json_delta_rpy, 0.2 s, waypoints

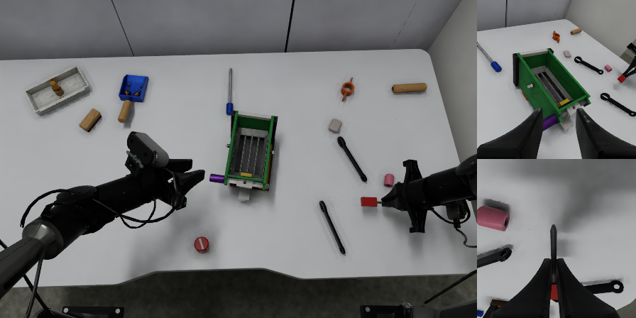R 253 -319 55, 12 33 -93, -99 4 -11, 4. L 283 94 174, 47 -75 -46, -69 -64 33, 33. Camera 9 2 853, 40 0 -92, -1 -100 -1

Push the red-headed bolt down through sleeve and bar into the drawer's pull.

{"right": {"position": {"x": 24.3, "y": 23.8, "z": 18.2}, "rotation": {"roll": 1.6, "pitch": -6.9, "yaw": 5.3}, "grip": 0.00}, "left": {"position": {"x": 6.3, "y": -37.1, "z": 12.2}, "rotation": {"roll": -5.3, "pitch": 4.9, "yaw": 2.2}}}
